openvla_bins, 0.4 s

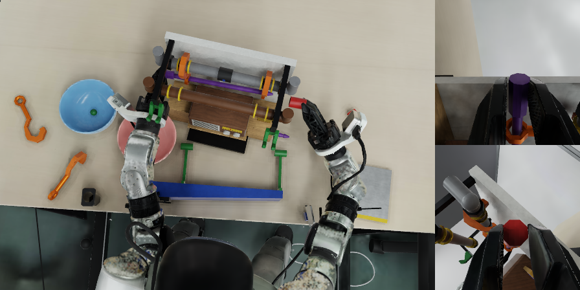R 176 -79 827, -56 -77 -32, 17 -48 86, 21. L -117 -148 844, 19 -95 25, -1 -25 -97, 17. Camera 940, 0 -26 -97

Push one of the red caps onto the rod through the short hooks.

128 128 128 128 128 128 27 132 129 128 128 128 128 4
